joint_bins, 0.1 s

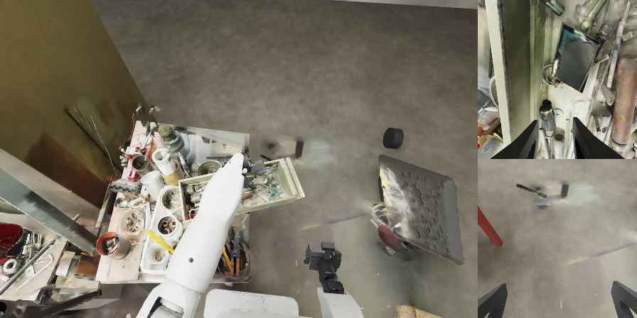R joints 18 -4 2 61 -2 12 -1, 368 -247 21, 81 -2 -59, 0 -100 4, 89. L joints 2 3 -16 -92 -90 40 80, 522 121 283, 23 9 -97, -89 -39 -25, 29. Torso joints -37. Base. Head 6 59. Camera 155 64 1059, 51 5 -86, 10 -100 -1

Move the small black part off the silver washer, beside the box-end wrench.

128 128 128 128 128 128 128 253 123 128 129 122 131 128 114 60 128 128 128 128 128 128
